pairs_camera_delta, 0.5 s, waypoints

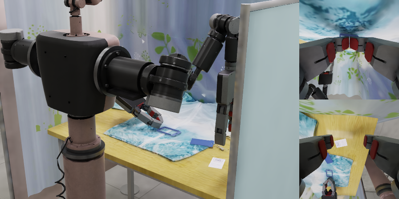R 292 140 1408, 1 94 34, -59 28 -76, 106. L 59 129 1846, 76 61 -22, 47 -28 84, 3. Camera 752, 0 -95 -33

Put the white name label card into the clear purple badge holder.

R: position x=+45 y=+16 z=+59 rotation rx=-2.3 ry=-29.0 rz=-14.1 grip=+1 | L: rotation rx=+0.0 ry=+0.1 rz=+0.0 grip=-1
